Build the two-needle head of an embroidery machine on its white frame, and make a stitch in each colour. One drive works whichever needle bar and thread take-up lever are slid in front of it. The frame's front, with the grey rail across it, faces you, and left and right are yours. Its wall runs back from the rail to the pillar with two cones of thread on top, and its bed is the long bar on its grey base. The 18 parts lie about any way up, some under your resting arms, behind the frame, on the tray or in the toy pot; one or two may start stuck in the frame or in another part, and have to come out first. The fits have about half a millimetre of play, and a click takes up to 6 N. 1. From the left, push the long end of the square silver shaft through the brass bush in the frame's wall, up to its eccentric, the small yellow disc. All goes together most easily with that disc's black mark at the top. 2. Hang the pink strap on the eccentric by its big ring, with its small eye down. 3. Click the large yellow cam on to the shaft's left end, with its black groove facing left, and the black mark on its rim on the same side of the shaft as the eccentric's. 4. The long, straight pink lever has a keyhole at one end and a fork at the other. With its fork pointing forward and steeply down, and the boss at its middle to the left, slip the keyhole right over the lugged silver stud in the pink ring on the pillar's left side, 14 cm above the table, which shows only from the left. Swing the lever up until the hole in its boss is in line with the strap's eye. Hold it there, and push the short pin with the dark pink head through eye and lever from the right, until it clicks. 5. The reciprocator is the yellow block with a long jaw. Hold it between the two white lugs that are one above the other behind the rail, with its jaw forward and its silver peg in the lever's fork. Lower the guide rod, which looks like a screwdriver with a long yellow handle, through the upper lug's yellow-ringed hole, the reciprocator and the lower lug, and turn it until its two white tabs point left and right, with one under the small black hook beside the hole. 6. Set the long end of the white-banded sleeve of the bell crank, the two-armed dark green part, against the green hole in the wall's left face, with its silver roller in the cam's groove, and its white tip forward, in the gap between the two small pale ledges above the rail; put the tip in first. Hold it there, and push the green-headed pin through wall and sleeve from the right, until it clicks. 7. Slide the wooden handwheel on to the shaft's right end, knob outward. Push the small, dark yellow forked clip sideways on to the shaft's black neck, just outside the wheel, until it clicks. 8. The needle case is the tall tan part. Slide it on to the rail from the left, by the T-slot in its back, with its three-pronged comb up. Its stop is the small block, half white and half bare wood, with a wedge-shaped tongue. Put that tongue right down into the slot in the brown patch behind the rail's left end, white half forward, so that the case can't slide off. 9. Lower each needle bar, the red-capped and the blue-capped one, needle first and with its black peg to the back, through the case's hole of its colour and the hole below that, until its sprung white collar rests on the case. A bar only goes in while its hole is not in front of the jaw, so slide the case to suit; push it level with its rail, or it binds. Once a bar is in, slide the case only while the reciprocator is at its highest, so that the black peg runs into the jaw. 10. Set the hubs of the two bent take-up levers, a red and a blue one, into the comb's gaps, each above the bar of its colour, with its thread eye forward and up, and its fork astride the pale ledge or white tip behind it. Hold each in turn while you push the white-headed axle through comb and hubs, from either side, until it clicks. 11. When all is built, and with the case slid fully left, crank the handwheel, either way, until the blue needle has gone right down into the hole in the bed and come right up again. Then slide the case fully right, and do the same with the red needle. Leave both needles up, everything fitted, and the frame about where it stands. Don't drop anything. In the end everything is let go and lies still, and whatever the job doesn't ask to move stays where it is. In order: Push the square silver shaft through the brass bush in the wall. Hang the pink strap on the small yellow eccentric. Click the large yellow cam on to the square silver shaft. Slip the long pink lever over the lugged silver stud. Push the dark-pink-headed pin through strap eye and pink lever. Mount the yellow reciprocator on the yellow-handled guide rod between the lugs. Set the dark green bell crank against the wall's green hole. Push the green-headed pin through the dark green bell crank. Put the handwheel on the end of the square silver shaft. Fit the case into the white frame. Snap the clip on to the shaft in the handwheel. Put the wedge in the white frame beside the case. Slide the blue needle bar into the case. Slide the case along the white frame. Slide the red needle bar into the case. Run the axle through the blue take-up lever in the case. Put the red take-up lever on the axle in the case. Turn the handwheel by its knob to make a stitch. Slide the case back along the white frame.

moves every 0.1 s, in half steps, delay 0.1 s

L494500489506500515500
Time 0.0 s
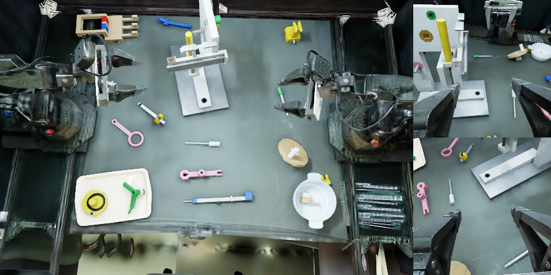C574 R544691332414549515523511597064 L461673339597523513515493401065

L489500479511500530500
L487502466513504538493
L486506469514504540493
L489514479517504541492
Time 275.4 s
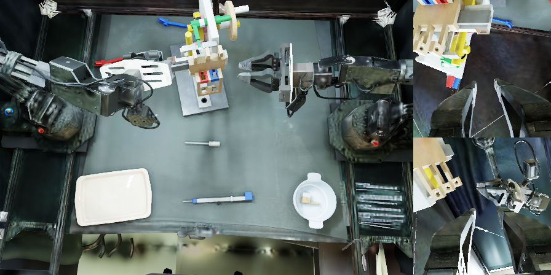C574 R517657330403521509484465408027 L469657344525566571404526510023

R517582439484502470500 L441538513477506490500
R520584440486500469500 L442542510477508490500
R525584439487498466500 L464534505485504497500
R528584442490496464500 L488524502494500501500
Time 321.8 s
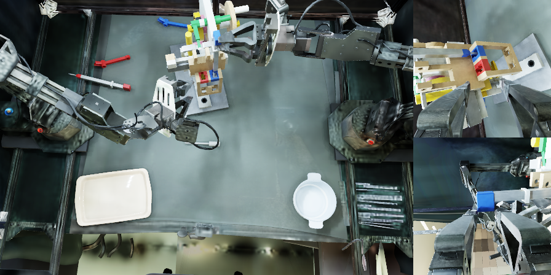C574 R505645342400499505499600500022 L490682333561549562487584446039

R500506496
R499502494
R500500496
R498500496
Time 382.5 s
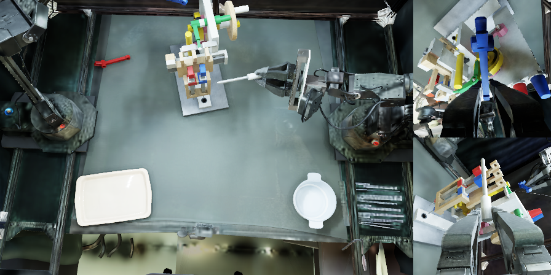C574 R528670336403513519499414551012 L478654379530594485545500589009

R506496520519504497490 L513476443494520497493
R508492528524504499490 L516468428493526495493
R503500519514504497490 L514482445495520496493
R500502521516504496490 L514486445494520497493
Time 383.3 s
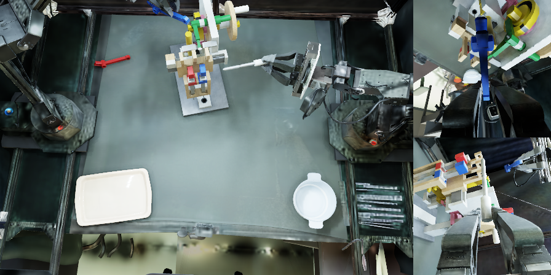C574 R532664343403504526502402522012 L482643358532590471567500575009

R484508538522508495490 L520492431490528494493
R474512545524508494490 L522498430490530494493
R464516551526508493490 L525500423488534495493
R466510547520508494490 L522504439489528497493
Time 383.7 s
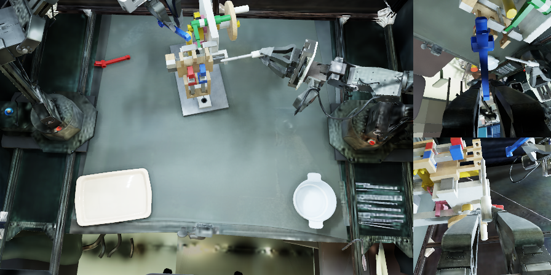C574 R529666350405502531499400504012 L484639345532586461579499562009

R477506528508504498490 L527512436486530496493
R484504513 L531516430485534497493
R486502507 L526518446487526498493
R489504508 L530524441487528498493
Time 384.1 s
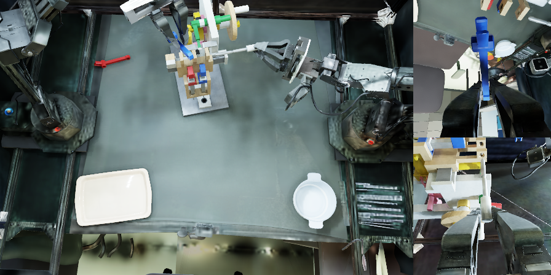C574 R528666353405501532499400499012 L487639334527582450588499547009

R489506508 L534530437484534495493
R488504507 L545550435479538495493
R492502506 L549558438478540496493
R496500505 L537550462484526499493
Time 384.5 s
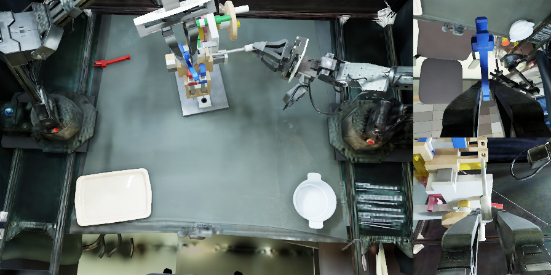C574 R527666353405501532498400500012 L493643324520576438596497528009

R497502504 L530556489488518502493
L526556507490512503493
L528562515491510505493
L524556515491508505493
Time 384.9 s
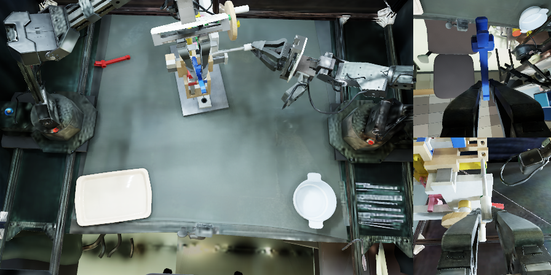C574 R526666354405502533498400500012 L496649323515573433598497518009

L516542514493504504493
L513536516496502505493
L511534517496502505493
L510536519496502505493
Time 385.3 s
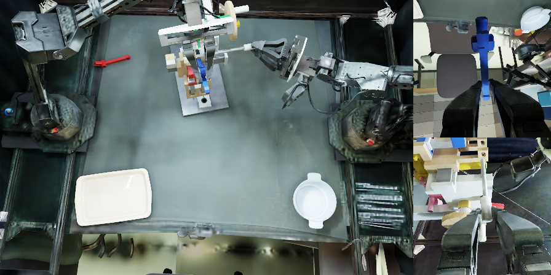C574 R526666354405502533498400500012 L498652325514572432599496516009

L509532520496502505493
L508534519496500505493
L509534518496500505493
L508532516496500505493
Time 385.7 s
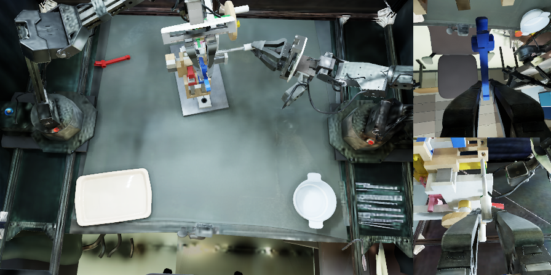C574 R526666354405502533498400501012 L498655327513572432599496515009

L508528511496500505493
L506524508497500506493
L506522506497500506493
L506520506
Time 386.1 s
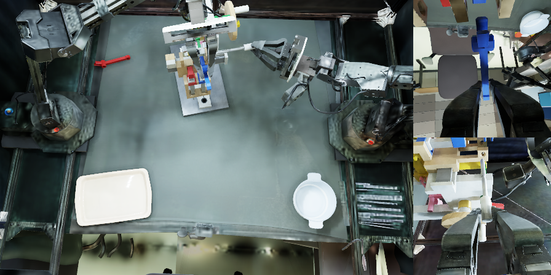C574 R526666354405502533498400501012 L499656328513572431599497515009

L506518506
L506518506
L505514504
L504508503
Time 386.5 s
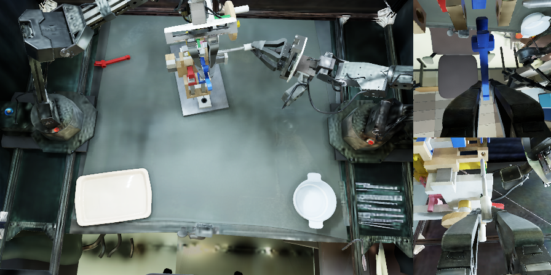C574 R526666354405502533498400501012 L499658329512571431599499516009

L500504500
hold
hold
hold
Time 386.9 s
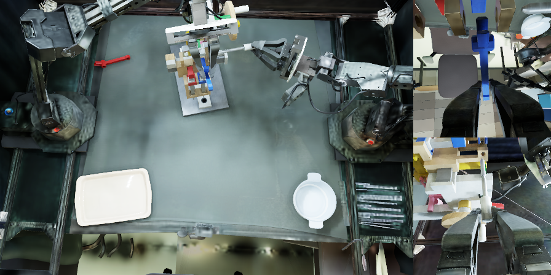C574 R526666354405502533498400501012 L499658329512571431599499516009

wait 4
L499498507
L499500514497500499493
L499498519
L497498520
L499500514
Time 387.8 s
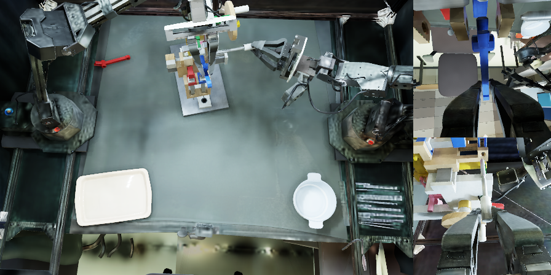C574 R526666354405502533498400501012 L499658331512570430599500516009

L500498513497498499493
L501498515
L501498515
L501500511
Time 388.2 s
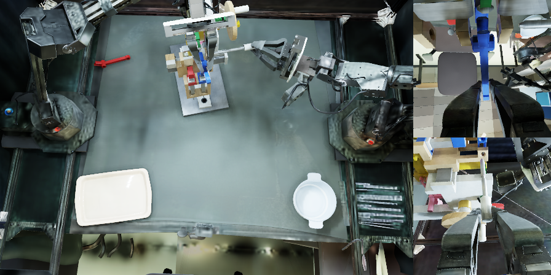C574 R526666354405502533498400501012 L498658333512569429599500517009

L502498504
hold
hold
hold
hold
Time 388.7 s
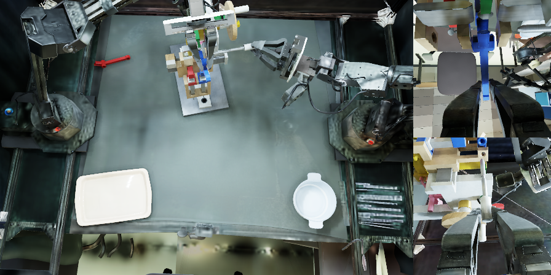C574 R526666354405502533498400501012 L498658334512569429599500517009

hold
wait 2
L499500503
L499502503499500498493
L498502505
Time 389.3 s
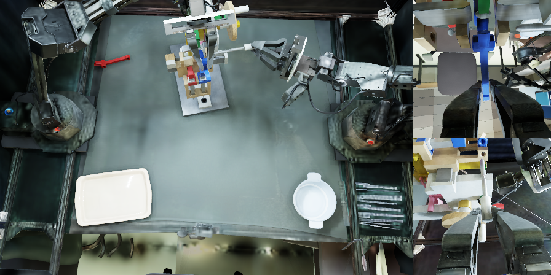C574 R526666354405502533498400501012 L498658334512569429599499516009

L498502508
L498502508
L497502511
L497502511
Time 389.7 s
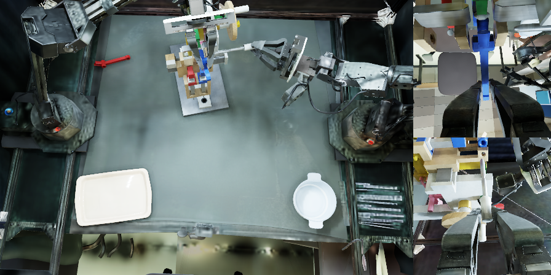C574 R526666354405502533498400501012 L498658335513569429599499516009

L498504513
L499504514
L499504516
L499502516
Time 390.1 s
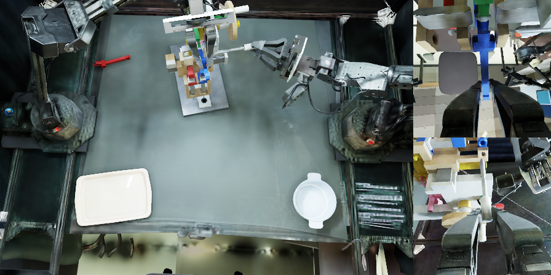C574 R526666354405502533498400501012 L498658335512569428599499516009

L499502512
L499500507
L500502504
L500502504
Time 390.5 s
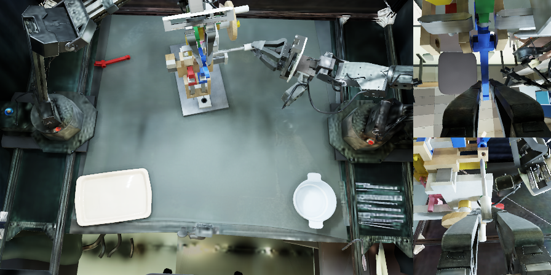C574 R526666354405502533498400501012 L498658336512569428599499517009

hold
L500502504
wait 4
L500500504497500499493
L500500504
L499498507
L500498504
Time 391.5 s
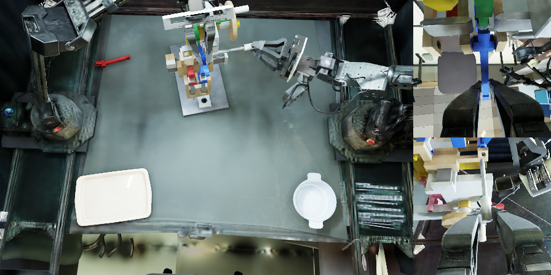C574 R526666354405502533498400501012 L498658337513568428599499517009

L498496505
L500496504
L500494504
L499494503
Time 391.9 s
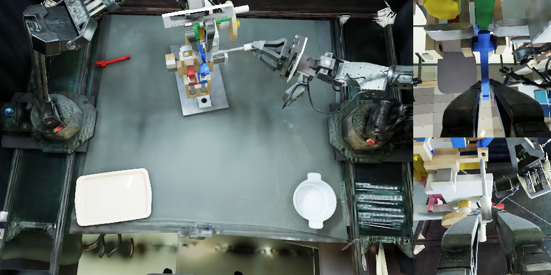C574 R526666354405502533498400501012 L498658339513568428599500517009

L501494502
L500496500
hold
L499496498
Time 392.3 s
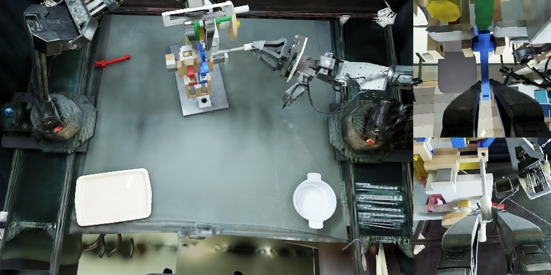C574 R526666354405502533498400501012 L497658339513568428599500517009

L499496498
L499496498
L501496497
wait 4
R495498498501502502490 L501500497498500501493
R490498498500502504490 L501500497
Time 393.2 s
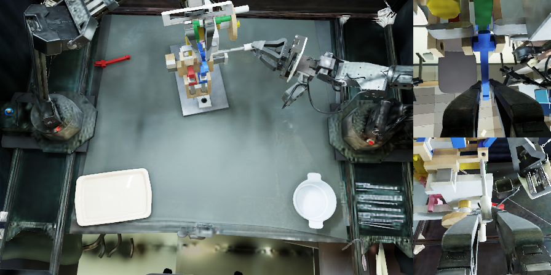C574 R526666354406502533498400500012 L497658339513568428599499517009

R490500494 L503502496
R493498495
R495498496
R495498496
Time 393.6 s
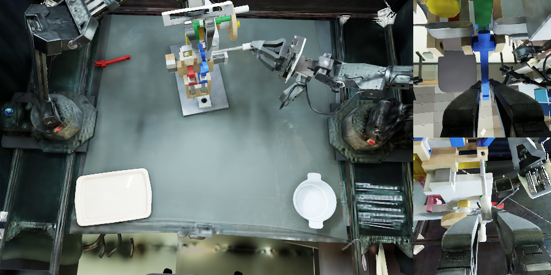C574 R526666354406500534500400500012 L498658339513567427599500517009

R495498496
R497496495
R498498496
hold
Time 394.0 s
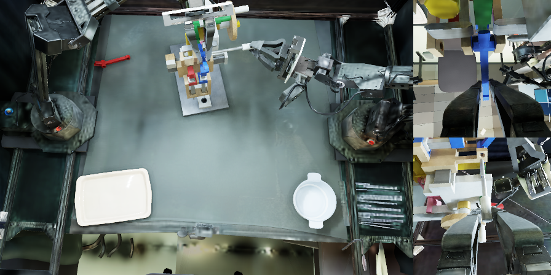C574 R525666354406500534500400500012 L498658339513567427599500517009

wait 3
R499500498
R498498496499500503490
R495496496
R494500497
R495502498
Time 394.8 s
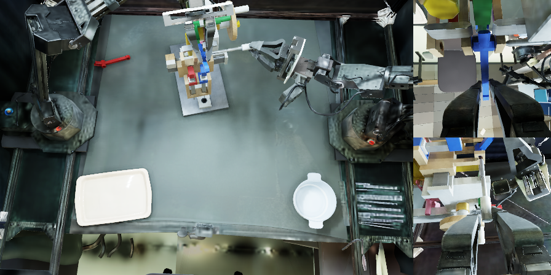C574 R525666353406499533501400501012 L498658339513567427599500517009

R495502498
R493500499
R493500499
R494500501
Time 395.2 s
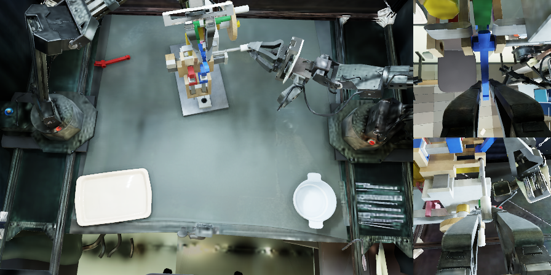C574 R524666353406499533501400501012 L498658339513567427599500517009

R494500501
R493498499
R494498501
R494498501
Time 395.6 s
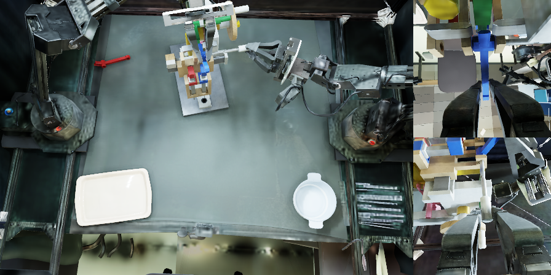C574 R522666352406500533501400501012 L498658339513567427599500517009

R494498501
R491500500
R491498500
R493498499
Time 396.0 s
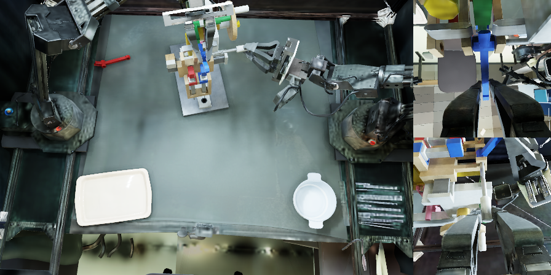C574 R521666352406499533501400501012 L498658339513567427599500517009

R493498499
R495500498
hold
hold
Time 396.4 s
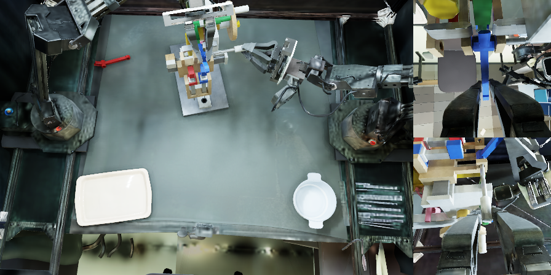C574 R520666352406499533501400501012 L498658339513567427599500517009

hold
hold
R496500500
R491500500
R487498498
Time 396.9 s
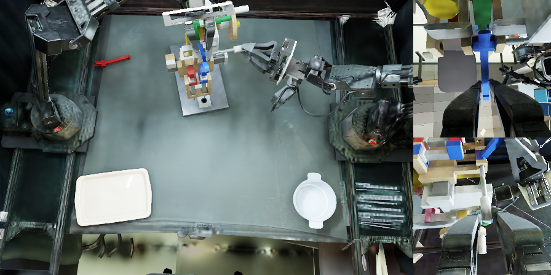C574 R519666352406499533501400501012 L498658339513567427599500517009

R488500499498502501490
R488500499
R490500498
R491498500
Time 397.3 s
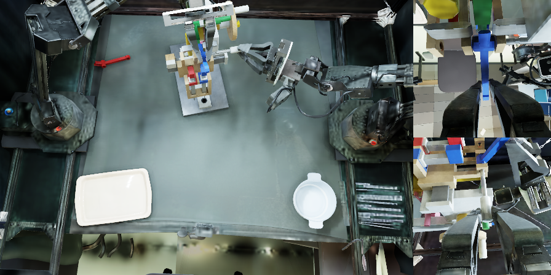C574 R518666352406499534501400501012 L498658339513567427599500517009

R491498500
R493498499
R493498499
R496498500
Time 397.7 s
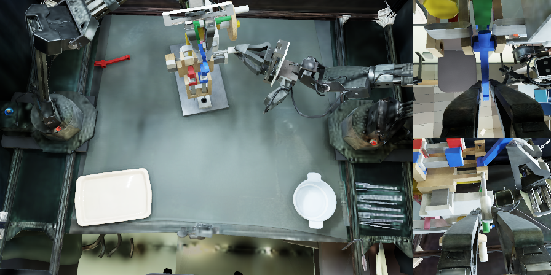C574 R516666351406499534501400501012 L498658339513567427599500517008

hold
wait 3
L499500498500500500515
L500500500500498500515
L499500498500500500511
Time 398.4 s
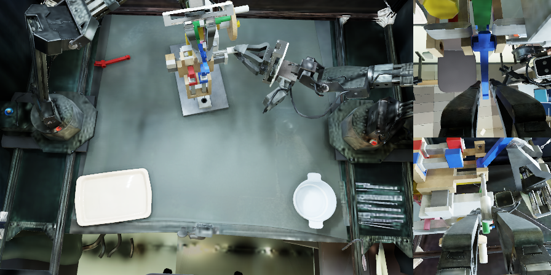C574 R516666351406499534501400501012 L498658339513567427598499517021

hold
hold
hold
hold
L498492508
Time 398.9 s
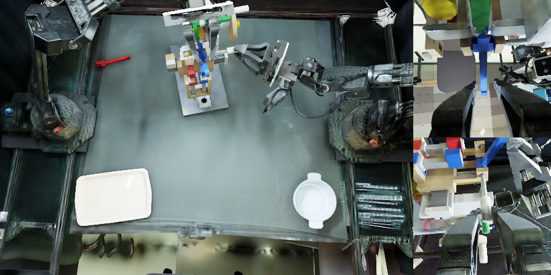C574 R516666351406499534501400501012 L498658339513567427598500517022

L498482517
L497472529
L496470540
L498480535
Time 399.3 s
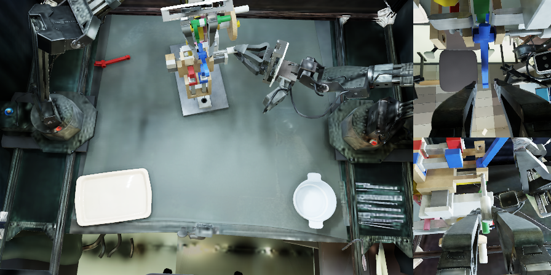C574 R516666351406499534501400501012 L497654340512568427599499516022

L501492522
L503500510
L504502507
L504504507
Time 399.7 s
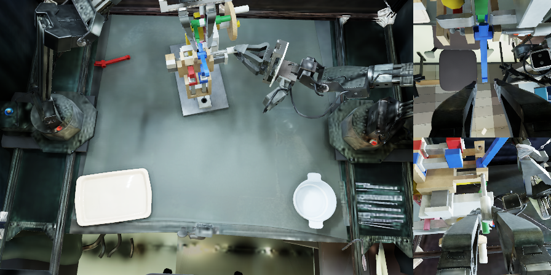C574 R516666351406499534501400501012 L497652343513568427599499516022

L503502505
L501502506
L500500504
hold
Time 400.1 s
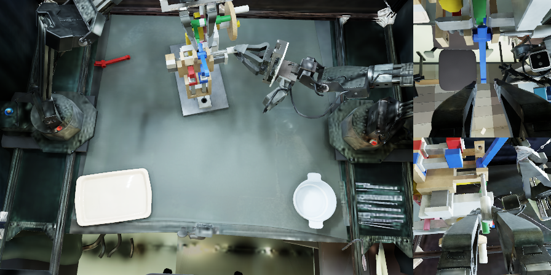C574 R516666351406499534501400501012 L497653344513567427599499517022

hold
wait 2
L478496518500492504500
L456492537503482510500
L437488552503472514500
